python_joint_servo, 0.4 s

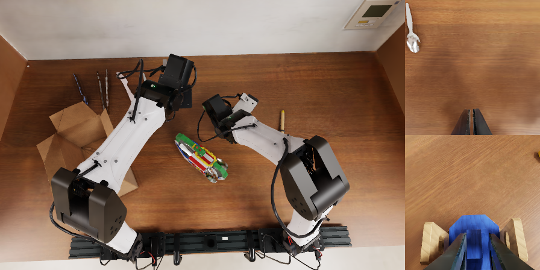R joints 32 113 73 -29 43 63, 417 -127 80, 57 -45 -69, -63 -78 -1, 19. L joints -25 104 91 -45 -15 -21, 442 101 189, 55 2 -83, 2 -100 -1, 4. Camera 67 31 793, 36 -2 -93, -3 -100 0
right.servo_j([0.556, 1.978, 1.272, -0.510, 0.752, 1.092])
right.gripper.move(0.019)
left.servo_j([-0.436, 1.810, 1.594, -0.791, -0.258, -0.358])
left.gripper.move(0.004)

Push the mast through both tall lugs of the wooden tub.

right.servo_j([0.601, 1.894, 1.286, -0.590, 0.773, 1.148])
right.gripper.move(0.018)
